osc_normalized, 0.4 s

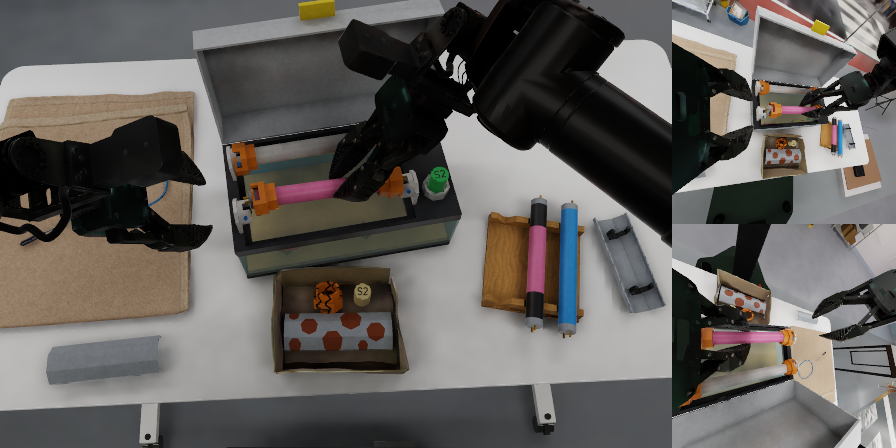R 504 -1 166, -22 59 -77, 98 15 -16, 24. L 457 162 213, 29 -45 -84, -96 -16 -25, 51. Camera 152 5 824, 41 0 -91, -2 -100 -1

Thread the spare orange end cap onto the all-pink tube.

[-0.003, 0.001, -0.069, -0.004, 0.002, 0.001, 0.64, 0.000, 0.000, 0.000, 0.000, 0.000, 0.000, -0.11]
